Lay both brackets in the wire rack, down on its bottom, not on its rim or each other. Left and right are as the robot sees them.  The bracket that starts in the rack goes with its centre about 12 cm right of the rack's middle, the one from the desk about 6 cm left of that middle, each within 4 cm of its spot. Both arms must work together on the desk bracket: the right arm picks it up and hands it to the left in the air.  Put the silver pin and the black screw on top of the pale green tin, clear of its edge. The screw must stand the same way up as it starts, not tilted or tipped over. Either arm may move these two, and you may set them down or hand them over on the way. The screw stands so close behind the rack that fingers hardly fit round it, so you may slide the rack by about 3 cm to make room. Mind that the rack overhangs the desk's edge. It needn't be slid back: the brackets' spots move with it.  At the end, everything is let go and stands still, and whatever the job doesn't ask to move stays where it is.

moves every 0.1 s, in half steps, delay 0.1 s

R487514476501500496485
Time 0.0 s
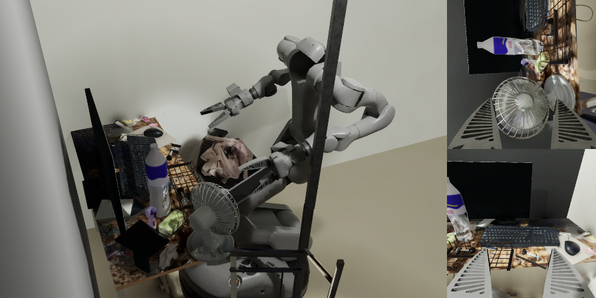C535 R477761689413540472469499595119e627719752 L520755568411534469534594507119e670723635

R475528452503500492485
R468524442502500494493
R464518442501500496486
R462524441502500494486
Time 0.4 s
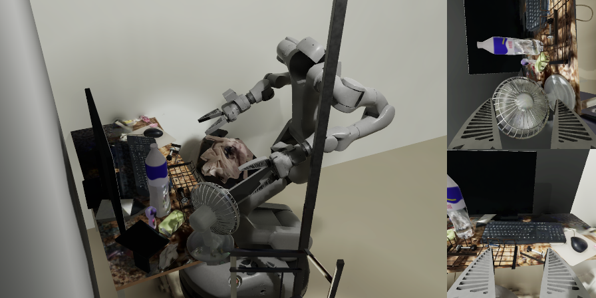C535 R473768681415545473470500595099e619731749 L520755568411534469534594507119e670723635

R463522444504500495493
R460520445504500495486
R461524443502502494485
R462522446502502494493e428560442
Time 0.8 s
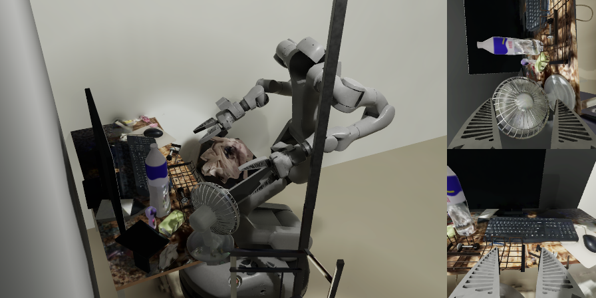C535 R468774670417550475470499595076e605748740 L520755568411534469534594507119e670723635

R462524446502502494487e428552440
R459526443502500494486
R463526444500500494492
R466528447502502490487
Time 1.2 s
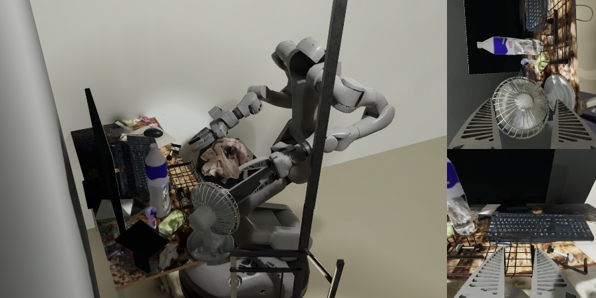C535 R461781659420555476471499596056e592757727 L520755568411534469534594507119e670723635

R466536447505502487486
R468534448504502489493
R469536450503502486488
R473540456504502484487
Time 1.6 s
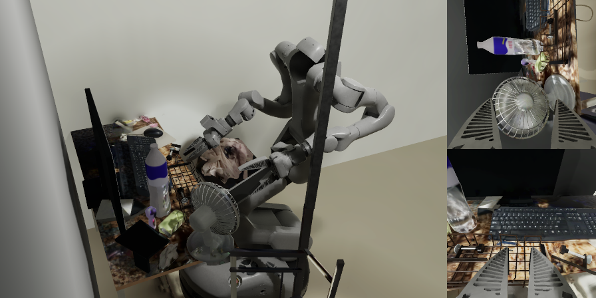C535 R456789650425562479472498596039e582761712 L520755568411534469534594507119e670723635

R476534459503502486493
R481524470502502490500
R484520475501500492496
R483518481502500494495
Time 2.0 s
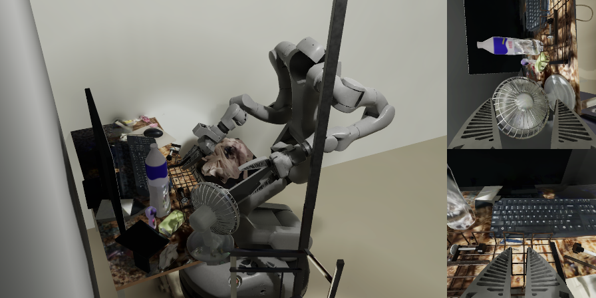C535 R452796643430569482473498596027e575761700 L520755568411534469534594507119e670723635

R485516488
R488512491
R488508493501500498500e495496483
R489506496e495496479
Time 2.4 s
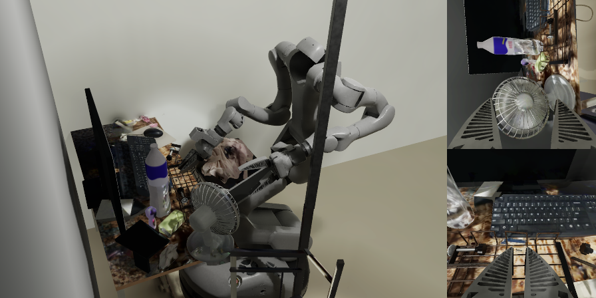C535 R450799641432571482473498596023e572761697 L520755568411534469534594507119e670723635

R492506493
R493508495
R491506495501500498500
R491504497
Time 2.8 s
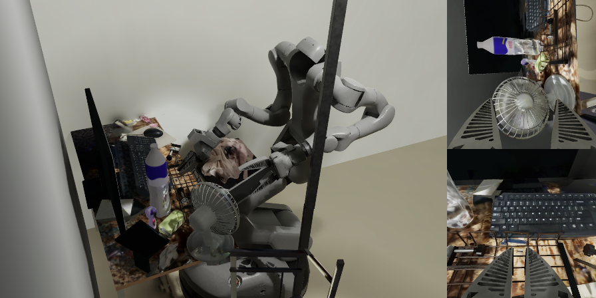C535 R449801640433572482473498596023e571761694 L520755568411534469534594507119e670723635

R492502497
hold
hold
hold
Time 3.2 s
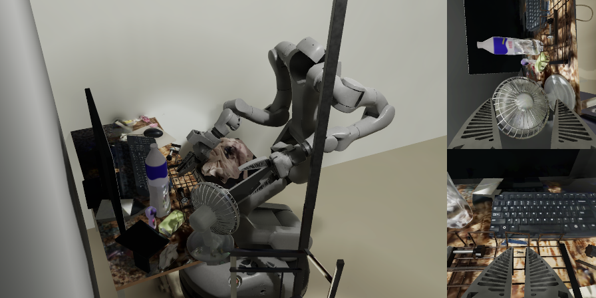C535 R448802640433572483473498596023e570760694 L520755568411534469534594507119e670723635

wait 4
R490510498
R482518496
R481520499
R485516499
R489514500
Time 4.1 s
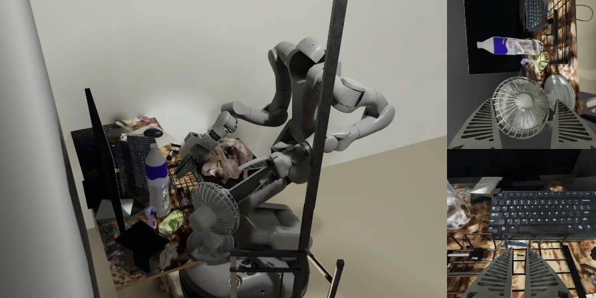C535 R445805639433572482473498596023e568761694 L520755568411534469534594507119e670723635

R494512500
R496512499
R497510497
R496506499
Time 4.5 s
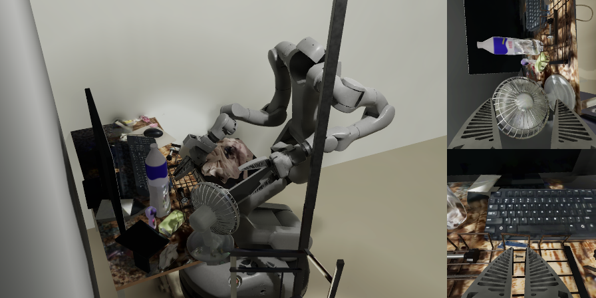C535 R444807639433572483473498596023e567761695 L520755568411534469534594507119e670723635

R498506499
R501508498
R503508499
R503508499
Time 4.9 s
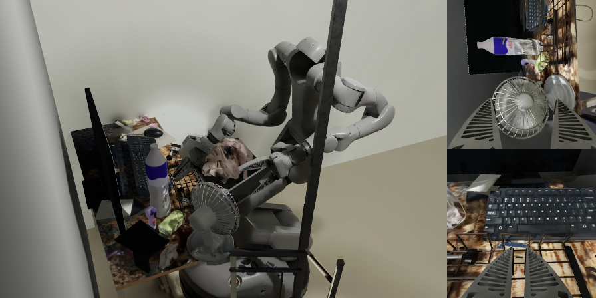C535 R443808639433572483473498596023e567761696 L520755568411534469534594507119e670723635

R504506501
R504504499
R504504499
R504504499
R504504501
hold
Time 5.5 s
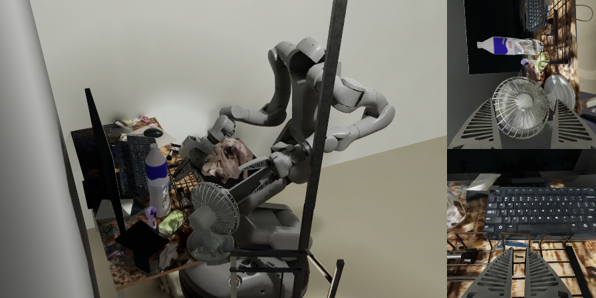C535 R443809639433572483473498596023e567761696 L520755568411534469534594507119e670723635

hold
hold
hold
hold
R500502500
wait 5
R500504500
hold
hold
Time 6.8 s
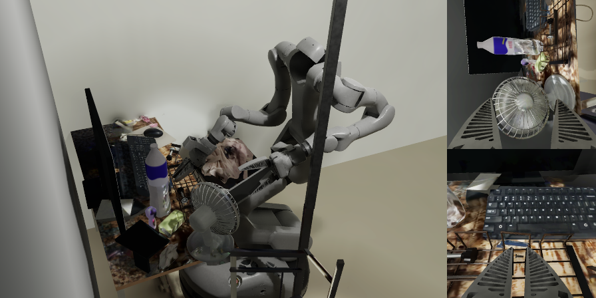C535 R443809639433572483473498596023e567761697 L520755568411534469534594507119e670723635

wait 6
R502504501500502500486
R502504501500502500486
R502504501501500498494
hold
